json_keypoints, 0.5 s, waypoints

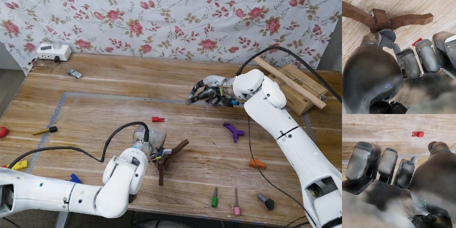R 640 -63 168, -7 84 -54, -87 22 45, 33, tips 30 -137 246, 30 -180 245, 29 -143 144, 51 -138 138, 63 -148 117. L 470 28 90, 8 -1 -100, 99 9 8, 32, tips -44 149 230, -43 192 230, -14 157 133, 6 159 130, 23 168 117. Camera 36 -36 891, 60 4 -80, 6 -100 0
{"right": {"points": [648.3, -163.6, 232.7, 663.1, -68.9, 155.8, 617.3, -57.3, 179.5], "thumb": [29.9, -137.1, 245.8], "index": [29.8, -179.8, 245.1], "middle": [28.6, -142.8, 144.4], "ring": [50.8, -138.5, 137.7], "little": [63.1, -148.3, 117.0]}, "left": {"points": [460.2, 29.4, 209.1, 495.3, 30.0, 91.5, 443.9, 25.3, 87.6], "thumb": [-43.6, 149.3, 229.6], "index": [-43.2, 192.1, 229.7], "middle": [-14.1, 157.2, 132.9], "ring": [5.7, 159.4, 129.9], "little": [23.5, 168.4, 117.1]}}

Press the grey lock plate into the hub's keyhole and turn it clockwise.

{"right": {"points": [536.7, -162.3, 263.3, 549.9, -88.1, 166.0, 495.7, -91.8, 171.2], "thumb": [30.0, -137.4, 245.7], "index": [30.0, -179.2, 244.9]}, "left": {"points": [460.1, 29.5, 209.0, 479.4, 28.6, 90.1, 459.5, 26.8, 88.6]}}
